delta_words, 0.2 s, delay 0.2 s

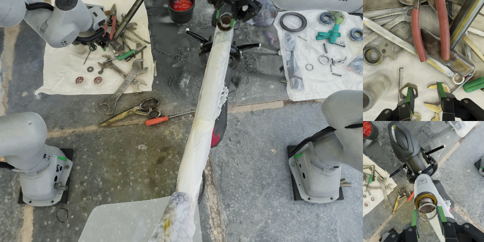R 102 593 495, 1 99 14, 83 7 -55, 34. L -361 1098 762, 2 98 18, 100 -1 -10, 42. Camera 1147, -1 93 36, 100 1 0

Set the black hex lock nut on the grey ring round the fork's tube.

R right 0 tipaway 0 close 34 L left 1 up 2 near 1 tipaway 1 close 1
